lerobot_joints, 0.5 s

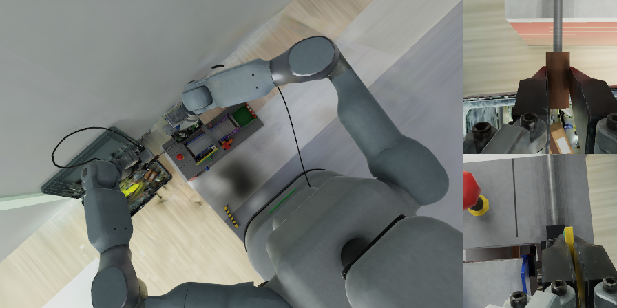R joints 25 81 -89 66 70 -25 -30, 537 142 288, 4 50 -87, 100 -8 0, 4. L joints -18 -44 81 -61 -30 -2 61, 543 275 246, -3 -36 -93, -100 8 0, 13. Camera 294 68 1283, 4 -4 -100, -68 -74 0
{"right_j1.pos": 25.1, "right_j2.pos": 80.9, "right_j3.pos": -88.5, "right_j4.pos": 65.9, "right_j5.pos": 70.1, "right_j6.pos": -25.3, "right_j7.pos": -30.0, "right_grip.pos": 4, "left_j1.pos": -18.2, "left_j2.pos": -43.5, "left_j3.pos": 80.8, "left_j4.pos": -60.5, "left_j5.pos": -30.5, "left_j6.pos": -2.0, "left_j7.pos": 61.4, "left_grip.pos": 12}

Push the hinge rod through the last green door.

{"right_j1.pos": 25.1, "right_j2.pos": 80.9, "right_j3.pos": -88.5, "right_j4.pos": 65.9, "right_j5.pos": 70.1, "right_j6.pos": -25.3, "right_j7.pos": -30.0, "right_grip.pos": 0, "left_j1.pos": -18.3, "left_j2.pos": -44.5, "left_j3.pos": 80.5, "left_j4.pos": -63.4, "left_j5.pos": -30.8, "left_j6.pos": 1.4, "left_j7.pos": 59.9, "left_grip.pos": 0}
